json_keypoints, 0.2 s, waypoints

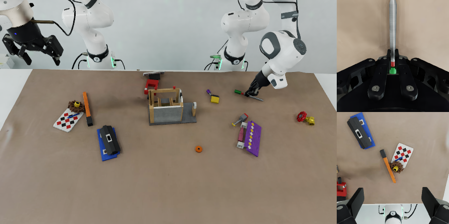R 517 -412 371, -8 -1 -100, -1 -100 1, 88. L 324 414 18, -12 -26 -96, 91 -41 0, 9. Camera 1073 -34 853, -60 3 -80, 2 100 3
{"right": {"points": [526.1, -410.5, 490.5, 517.4, -357.7, 370.4, 515.8, -465.3, 371.4]}, "left": {"points": [337.4, 445.5, 133.4, 336.9, 408.0, 18.4, 310.1, 420.0, 18.4]}}

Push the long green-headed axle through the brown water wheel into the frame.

{"left": {"points": [337.5, 445.5, 133.1, 332.7, 409.9, 18.2, 314.3, 418.1, 18.2]}}
